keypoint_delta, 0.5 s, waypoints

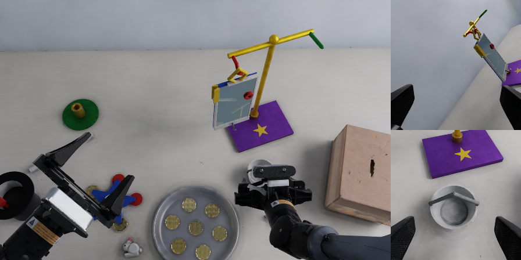R 156 793 282, -3 70 71, 100 -1 4, 93. L -158 559 237, 59 3 81, 60 66 -46, 99. Camera 862, -1 88 47, 100 1 0

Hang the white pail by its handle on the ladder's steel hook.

R498537535502500497493501499 L500500500503503498497497502
